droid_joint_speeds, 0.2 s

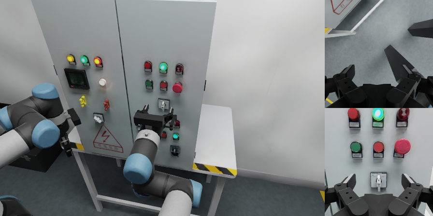R joints -186 -116 140 -204 -84 0, 428 -133 486, 100 1 1, 1 -100 -1, 85. L joints -204 -117 117 -88 -90 18, 319 252 291, -3 0 -100, -68 -74 2, 85. Camera -175 -277 965, 77 17 -61, 21 -98 -1

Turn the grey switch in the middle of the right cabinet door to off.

done
